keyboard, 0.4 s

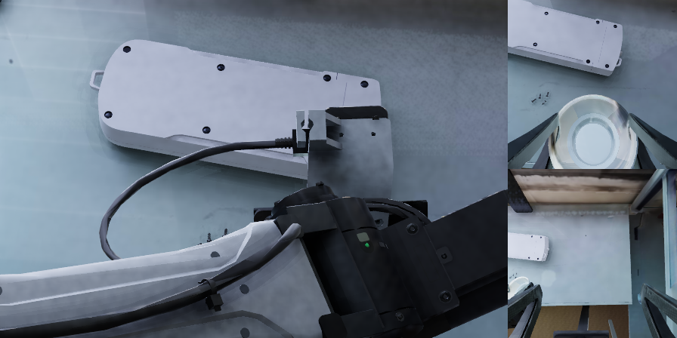R 292 411 263, 3 88 48, 100 0 -7, 98. L 76 615 229, 3 81 59, 100 -6 4, 67. Camera 719, 2 91 41, 100 -3 0

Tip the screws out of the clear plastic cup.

L> d27 f7 w6 i14 e8 j2 x3
